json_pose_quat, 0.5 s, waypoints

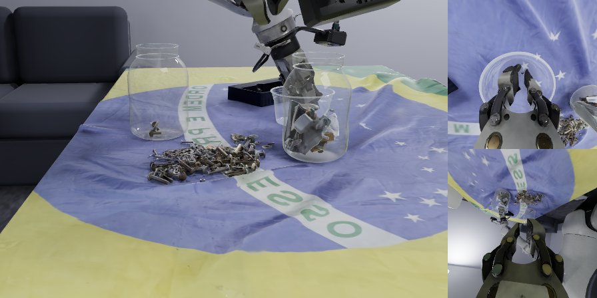R 447 -256 243, 4 61 -79, -95 -22 -21, 13. L 618 250 36, 45 1 -89, 23 -97 10, 6. Camera 371 -774 266, 7 95 -29, 100 -7 0
{"right": {"position": [0.447, -0.256, 0.243], "rotation": [0.271, -0.760, 0.564, 0.175], "gripper": 0.013}, "left": {"position": [0.618, 0.250, 0.036], "rotation": [0.023, 0.965, 0.123, 0.232], "gripper": 0.006}}

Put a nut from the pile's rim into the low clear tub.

{"right": {"gripper": 0.015}, "left": {"position": [0.619, 0.251, 0.032], "rotation": [0.026, 0.964, 0.128, 0.231], "gripper": 0.021}}
